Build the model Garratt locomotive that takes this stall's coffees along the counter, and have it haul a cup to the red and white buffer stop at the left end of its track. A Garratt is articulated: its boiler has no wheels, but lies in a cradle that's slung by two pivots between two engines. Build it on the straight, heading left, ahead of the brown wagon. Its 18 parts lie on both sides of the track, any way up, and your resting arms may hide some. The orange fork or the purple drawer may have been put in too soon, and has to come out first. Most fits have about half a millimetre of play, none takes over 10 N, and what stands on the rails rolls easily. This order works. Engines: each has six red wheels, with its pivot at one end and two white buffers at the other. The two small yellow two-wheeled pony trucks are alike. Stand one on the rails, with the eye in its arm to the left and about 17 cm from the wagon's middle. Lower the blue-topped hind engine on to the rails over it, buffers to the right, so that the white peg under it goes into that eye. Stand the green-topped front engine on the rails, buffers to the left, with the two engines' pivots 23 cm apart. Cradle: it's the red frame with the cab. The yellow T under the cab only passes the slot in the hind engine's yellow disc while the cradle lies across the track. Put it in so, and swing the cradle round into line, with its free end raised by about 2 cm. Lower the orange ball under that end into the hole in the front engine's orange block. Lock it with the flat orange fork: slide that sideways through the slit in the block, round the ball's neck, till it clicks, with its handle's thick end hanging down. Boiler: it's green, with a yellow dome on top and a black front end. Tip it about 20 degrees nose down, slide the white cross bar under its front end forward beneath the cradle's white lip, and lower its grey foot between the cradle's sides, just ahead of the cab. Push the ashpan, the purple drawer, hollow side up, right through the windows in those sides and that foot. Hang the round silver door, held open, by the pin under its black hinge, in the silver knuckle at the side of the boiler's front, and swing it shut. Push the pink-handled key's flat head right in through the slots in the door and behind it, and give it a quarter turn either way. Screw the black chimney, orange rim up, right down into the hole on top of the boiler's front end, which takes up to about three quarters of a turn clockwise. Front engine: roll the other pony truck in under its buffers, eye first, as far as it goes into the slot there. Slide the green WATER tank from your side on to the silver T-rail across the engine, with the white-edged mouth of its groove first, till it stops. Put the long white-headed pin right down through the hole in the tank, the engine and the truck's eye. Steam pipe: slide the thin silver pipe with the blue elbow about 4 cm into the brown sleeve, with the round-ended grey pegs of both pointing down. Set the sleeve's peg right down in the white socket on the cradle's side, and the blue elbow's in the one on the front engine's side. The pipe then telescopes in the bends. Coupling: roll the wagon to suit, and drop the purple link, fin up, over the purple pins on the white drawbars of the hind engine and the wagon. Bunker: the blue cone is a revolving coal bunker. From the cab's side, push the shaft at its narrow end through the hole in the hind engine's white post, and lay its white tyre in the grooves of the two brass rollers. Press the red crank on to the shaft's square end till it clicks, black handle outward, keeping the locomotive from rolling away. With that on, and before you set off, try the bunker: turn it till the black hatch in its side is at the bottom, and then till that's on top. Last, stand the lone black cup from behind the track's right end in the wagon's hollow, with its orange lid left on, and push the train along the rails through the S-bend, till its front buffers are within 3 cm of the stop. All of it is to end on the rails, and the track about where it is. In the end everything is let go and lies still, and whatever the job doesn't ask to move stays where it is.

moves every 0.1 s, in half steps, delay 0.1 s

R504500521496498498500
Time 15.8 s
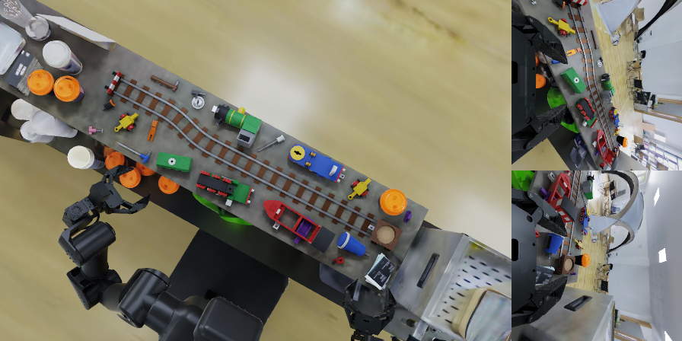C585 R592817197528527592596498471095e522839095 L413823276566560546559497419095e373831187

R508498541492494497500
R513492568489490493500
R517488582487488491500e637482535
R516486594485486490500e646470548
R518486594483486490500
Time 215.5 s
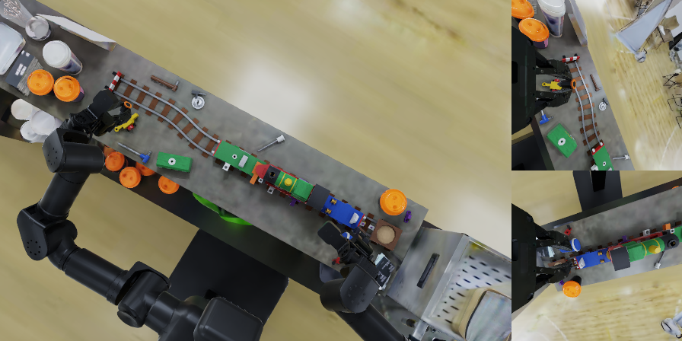C585 R574814228514596522567474569028e588749146 L400813330529584546566517427021e360779232

L622486447521496476490
L622482449523496476490
L626482449525498476490
L628482449525496474490
L631486444523496474490
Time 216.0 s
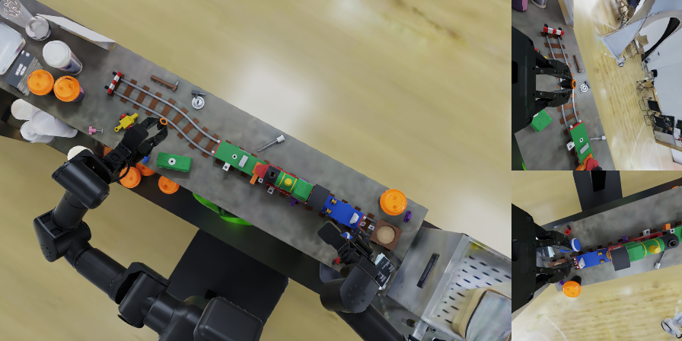C585 R574814228514596522567474569028e588749146 L429813317541568561572517433021e362796229

L639488440523496472490
L640492436521496472490e496538461
L628504435518498478490e494526465
L618516434516498484490
L626512435516498480490
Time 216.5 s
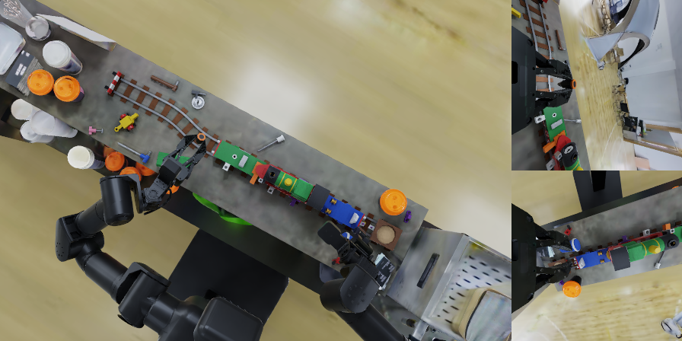C585 R574814228514596522567474569028e588749146 L461810304549544575579513441021e367811225

L628504435518500478490
L630504431516502478490
L632502432516500478490
L632500432516500478490
L634500430517502476490
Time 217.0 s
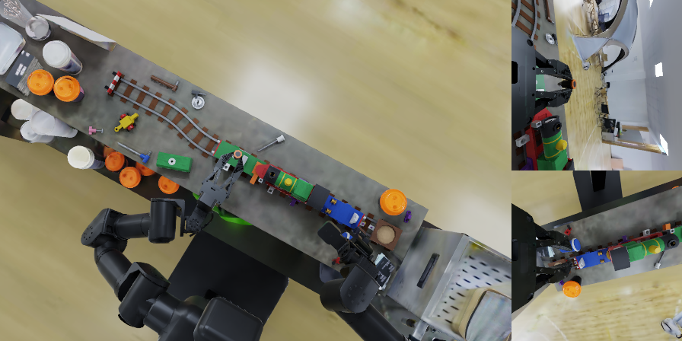C585 R574814228514596522567474569028e588749146 L490810291551520584584508447021e381827224

L615512440514502479490
L600532446512502483490
L572536463509500487490
L556538470505502490490e531524469
L528520487e518514480
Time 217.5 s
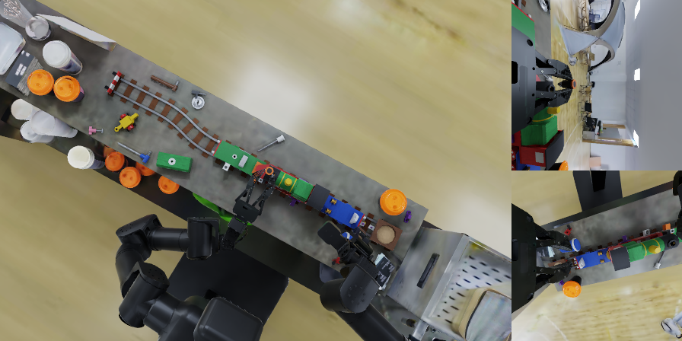C585 R574814228514596522567474569028e588749146 L513813280552500586586501448021e399839219

L511516493
L500504502
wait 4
L498508504498498504490
L496512504496496504490
L496506502
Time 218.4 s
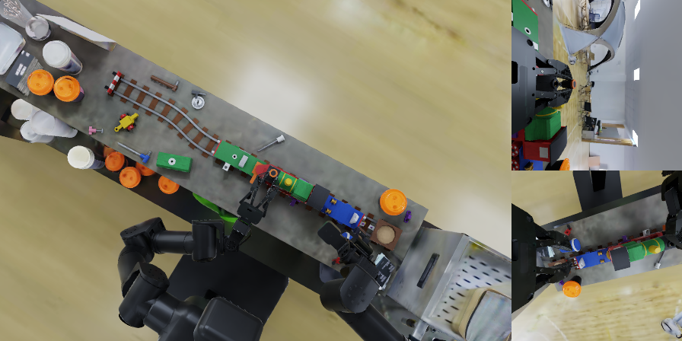C585 R574814228514596522567474569028e588749146 L515816279551501586586500449021e400841216

L498506500
L500510500
L500510500
L500510500
L500510500
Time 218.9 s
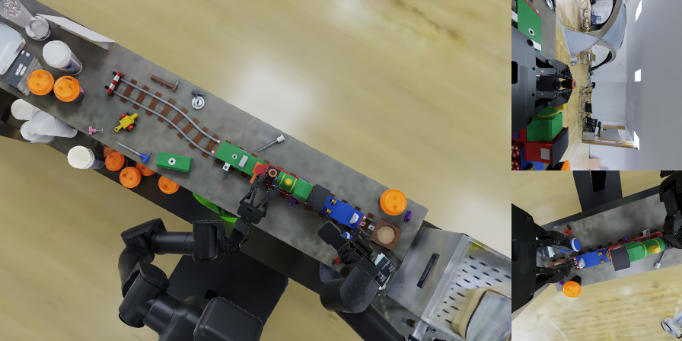C585 R574814228514596522567474569028e588749146 L515818279550501586586499450021e401841215

L500512500
L500508500
L498506498
L496506496
L498506496
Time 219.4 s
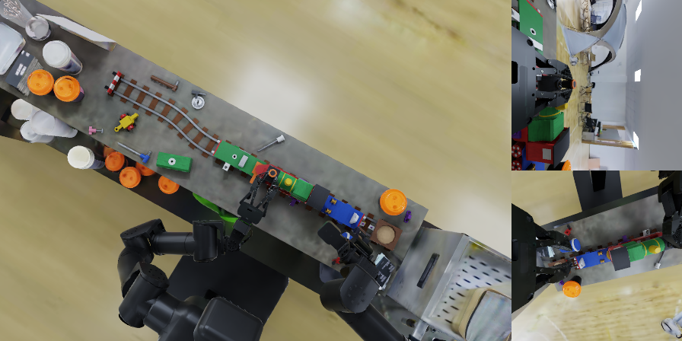C585 R574814228514596522567474569028e588749146 L514819279550501586586500450021e400841215

L500502500
hold
L502500504
L502500504
L501498506
L501498506
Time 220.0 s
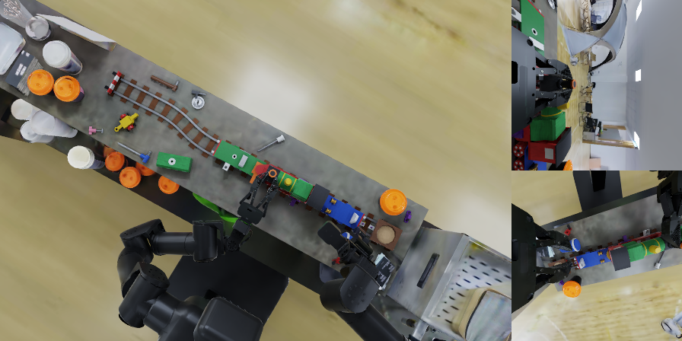C585 R574814228514596522567474569028e588749146 L515820279551502586586500449021e400841215

L502498502
L500500500
L498498498
L498500498
L498504500
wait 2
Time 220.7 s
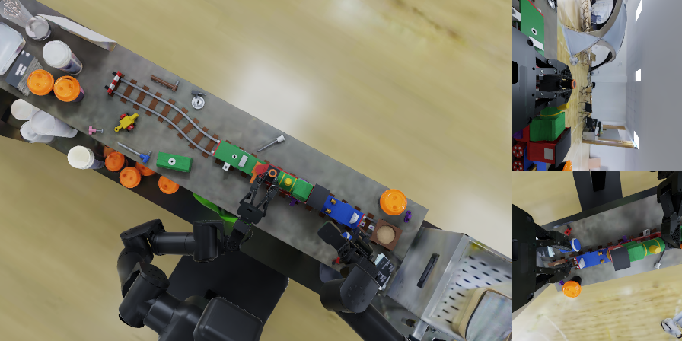C585 R574814228514596522567474569028e588749146 L515820279551501586586499449021e399841215

hold
hold
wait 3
L502504500500518502508
L502504500500534502500
L494504501502538502500
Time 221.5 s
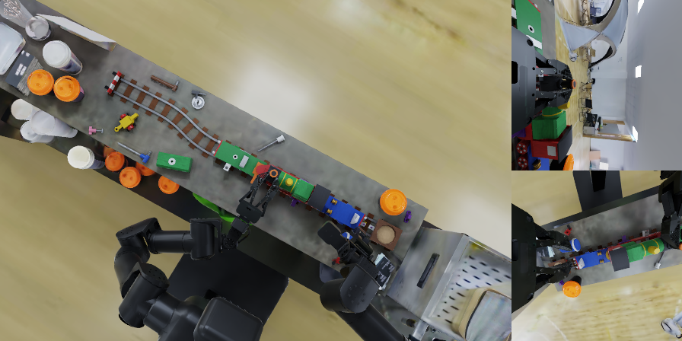C585 R574814228514596522567474569028e588749146 L516820278558501581581499442021e395839217

L492506503502536500500
L492506503500538500500
L493506505500538502500
L493508507502536502500e455456511
L493506507502536502500e467464509
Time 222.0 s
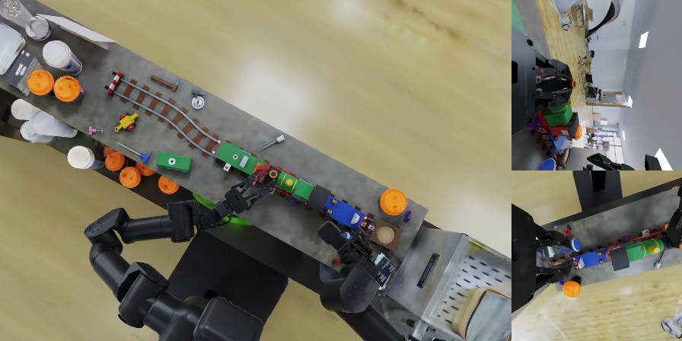C585 R574814228514596522567474569028e588749146 L516820278585500552552500415021e377824224

L493508505500536502500
L495506508500538502500
L495506508500538502500
L495506510502536502500
L497506510502536502500
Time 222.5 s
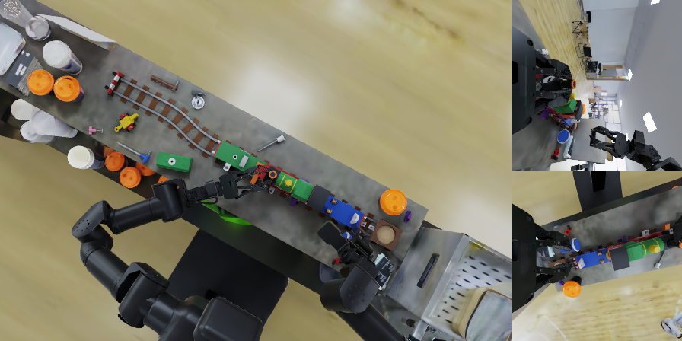C585 R574814228514596522567474569028e588749146 L515820277598500518518500402021e374817228

L499506508500538502500
L499506508500538502500e537514526
L501506508500536502500e545520527
L503506506500536502500
L503506506500538502500
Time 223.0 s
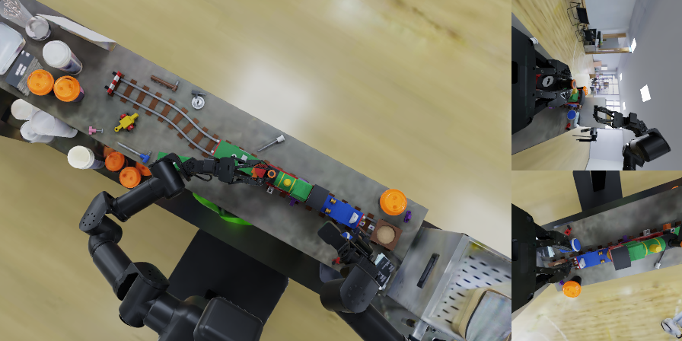C585 R574814228514596522567474569028e588749146 L514820277599500486486501401022e381818235

L503506506500538500500
L505506507500538500500
L506506505500538502500
L508506505500538502500
L508506505500538502500
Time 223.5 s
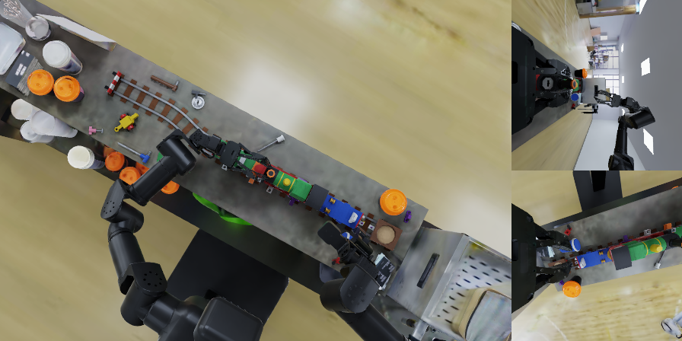C585 R574814228514596522567474569028e588749146 L514820277586499449449501414022e399819245

L508506503502538502500
L508506503502522502515
L510498505500506500515
L504492500500502498512
L504494496502502498505
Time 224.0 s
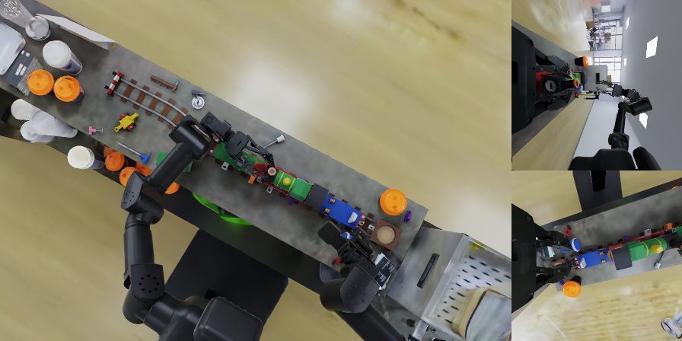C585 R574814228514596522567474569028e588749146 L514822277576501436436500424033e412817251

L504494496
L504494496
L504492496
L504494496
L504492496500484498500
L504490498500468498500
L495498491500464500500
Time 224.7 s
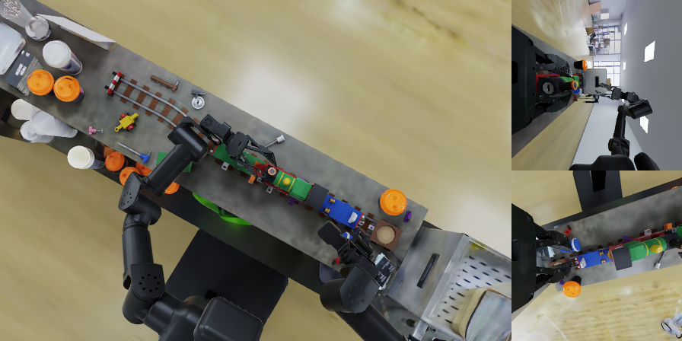C585 R574814228514596522567474569028e588749146 L515821279584500446446501416036e406818248

L497498488500466502500
L497498488500466502500e429518450
L497498488500466500500e437518447
L497498488500464498500
L497500488500464500500
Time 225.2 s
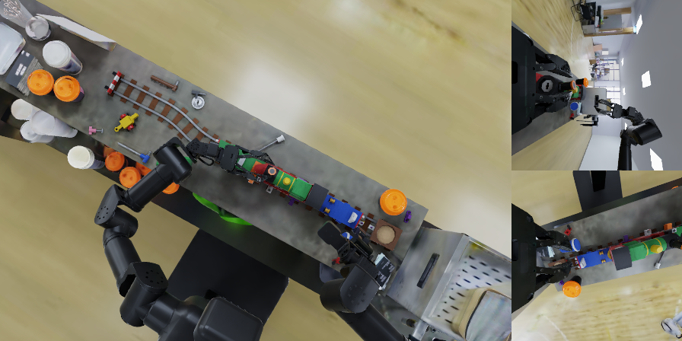C585 R574814228514596522567474569028e588749146 L515821279597501478478500403036e388821237

L498498486500466500500
L498498486500466500500
L499498488500466500500
L499498488500466500500e477516451
L501496488500464498500e485524450
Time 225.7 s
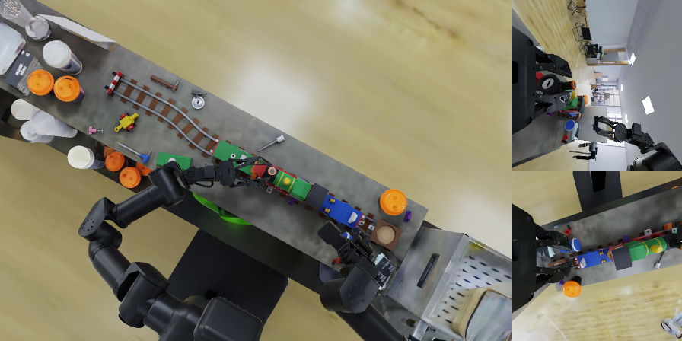C585 R574814228514596522567474569028e588749146 L515821280599502511511501401036e377822227

L501494488498464496500
L501494486498466498500
L503494488500464498500
L505492487500464498500
L506494485498466498500
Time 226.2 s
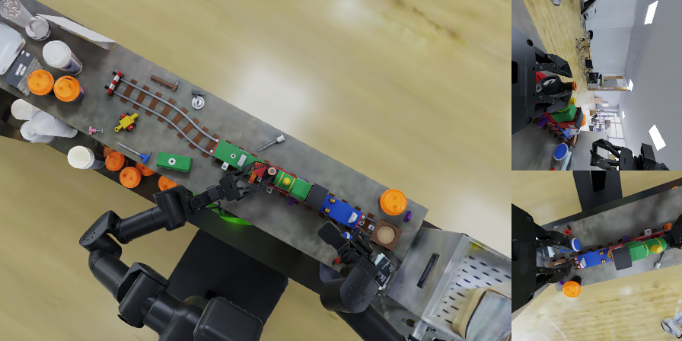C585 R574814228514596522567474569028e588749146 L514821280589502545545501411036e378828217

L505490487498466498500e541548458
L505490488498466498500e553552457
L507488489498480496500
L507486489500496496500
L502488496
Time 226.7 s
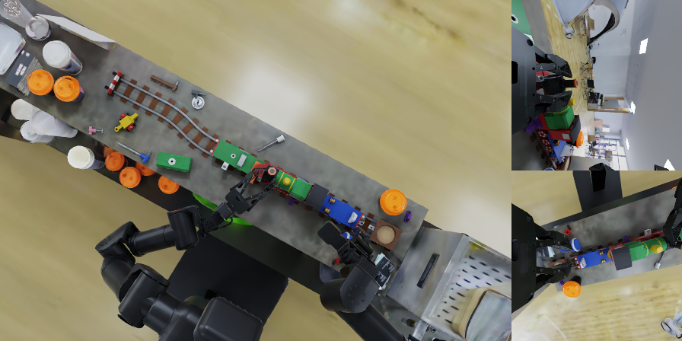C585 R574814228514596522567474569028e588749146 L514822279577503564564501423036e384836210

L502488498
L502490498
L502490498
L502490498
L502490498
L502490498
L500492498
L500494500
hold
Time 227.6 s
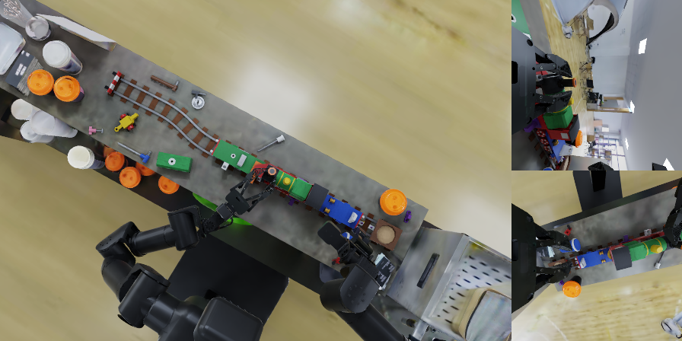C585 R574814228514596522567474569028e588749146 L515821279577502564564501423036e385836210

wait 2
L500496504500502496500
L497496506501504494500
L495504508498502498495
L496508504498500502495
L498506500500500502495
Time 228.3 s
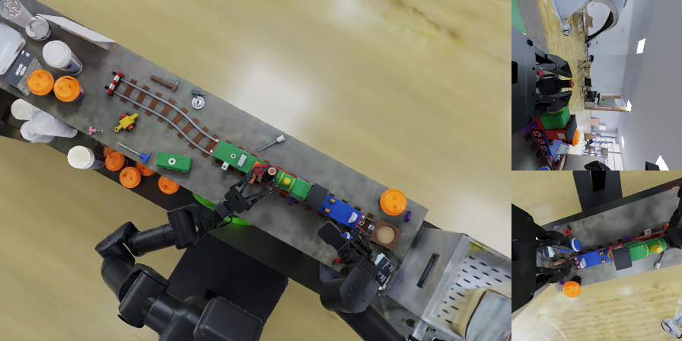C585 R574814228514596522567474569028e588749146 L514819280578499562562499422033e384836210

L500504500500500500495
L500504500500500500495
L500506500500500502495
L500506500500500502495
L500504500500500500495
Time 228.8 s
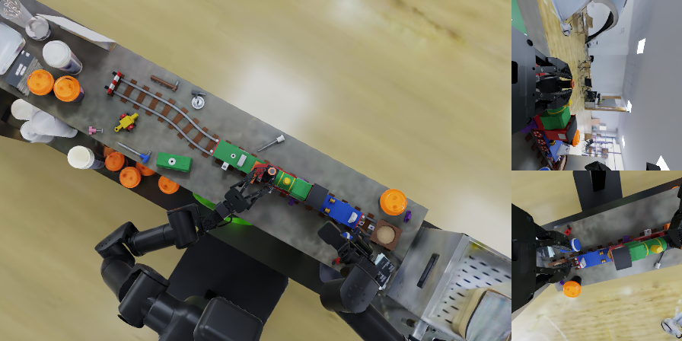C585 R574814228514596522567474569028e588749146 L514819280578499563563499422026e384836210

L500502500500500500495
L500504500500500500495
L500506500500500502495
L500506500500500502495
L500504500500500502495
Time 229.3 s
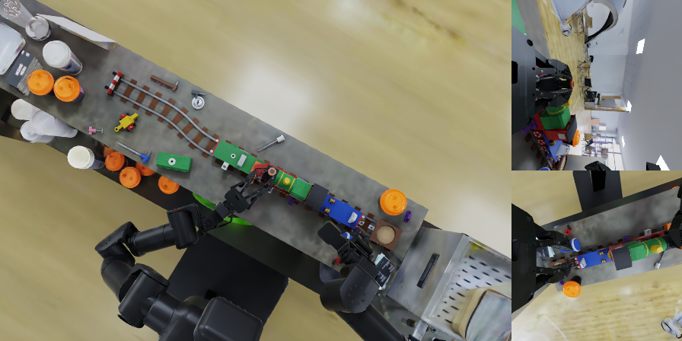C585 R574814228514596522567474569028e588749146 L514819280578499563563499422021e384835210

L498504500500500500495
L500506498498516500508
L500508498498532500500
L495508506502536502500
L493510509502536502500
